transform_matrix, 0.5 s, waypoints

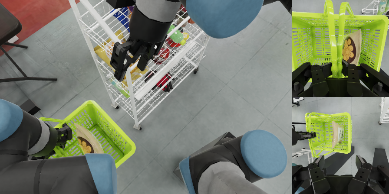R 350 -143 1204, 1 45 -89, -3 -89 -45, 65. L 388 112 1035, 0 0 -100, 0 -100 0, 0. Camera 152 1 1652, 26 -25 -93, -70 -71 -1
right matrix: 1.000 -0.027 0.012 0.350 -0.030 -0.892 0.451 -0.143 -0.001 -0.452 -0.892 1.204; gripper: 0.065
left matrix: 1.000 0.001 -0.001 0.388 0.001 -1.000 0.001 0.112 -0.001 -0.001 -1.000 1.035; gripper: 0.000

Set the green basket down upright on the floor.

right matrix: 1.000 -0.026 0.014 0.351 -0.029 -0.891 0.452 -0.143 0.000 -0.453 -0.892 1.204
left matrix: 1.000 0.001 -0.001 0.430 0.001 -1.000 0.001 0.078 -0.001 -0.001 -1.000 0.992
